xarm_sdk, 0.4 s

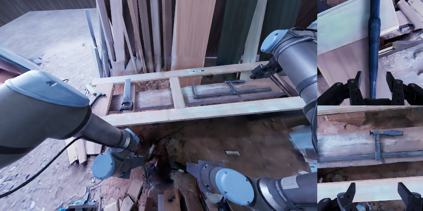R 600 -564 261, 8 1 -100, 14 -99 0, 87. L 361 660 131, 0 0 -100, 16 99 0, 57. Camera 76 -2 758, 47 11 -88, 11 -99 -7
right.set_servo_cartesian([599.9, -564.2, 260.7, -179.9, -4.5, 7.9])
right.set_gripper_position(849)
left.set_servo_cartesian([361.2, 660.0, 131.2, -179.9, 0.2, 170.8])
left.set_gripper_position(553)

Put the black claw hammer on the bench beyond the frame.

right.set_servo_cartesian([599.9, -564.2, 260.8, -179.9, -4.5, 7.9])
right.set_gripper_position(850)
left.set_servo_cartesian([360.6, 660.2, 100.7, -179.9, 0.2, 170.7])
left.set_gripper_position(530)
